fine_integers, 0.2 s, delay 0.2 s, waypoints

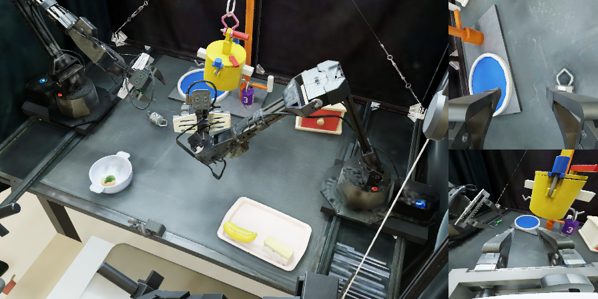R 10 18 191, 87 48 -8, 48 -88 -1, 50. L 71 194 132, 40 -53 -75, -78 23 -58, 56. Camera -772 -386 948, 62 26 -74, 39 -92 0
1004,1818,19146,-20238,-5136,-18616,4952,7081,19352,13197,-15729,24251,-10933,5559

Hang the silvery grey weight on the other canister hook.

1052,1807,19234,-20233,-5242,-18495,5038,6490,19306,10878,-15658,24135,-6272,5630
